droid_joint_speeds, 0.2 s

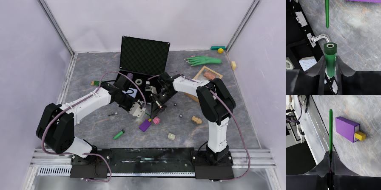R joints 32 117 75 -47 -58 -2, 207 -8 78, -43 74 -52, 34 -41 -85, 4. L joints -33 88 59 -42 23 93, 260 92 86, 2 -49 -87, -77 55 -33, 16. Camera -112 15 859, 49 3 -87, 1 -100 -3

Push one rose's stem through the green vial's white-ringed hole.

[0.00, 0.01, 0.01, 0.00, 0.00, 0.00, 1.00, 0.00, 0.00, 0.00, 0.00, 0.00, 0.00, 1.00]
